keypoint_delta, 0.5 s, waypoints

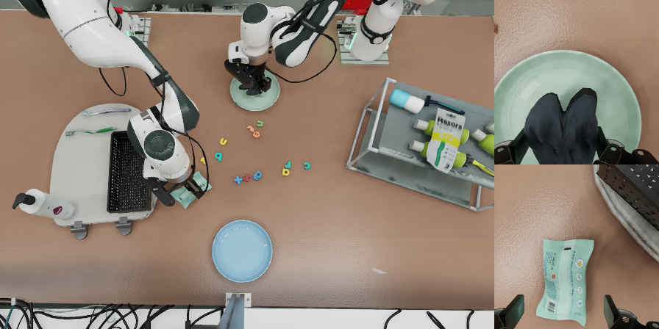R -192 965 260, 0 100 0, -71 0 70, 89. L 34 983 662, 0 100 0, -70 1 71, 74. Camera 1035, 1 95 33, 100 -1 0

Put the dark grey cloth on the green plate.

R501545496495501496503501504 L502528501528500472471501530
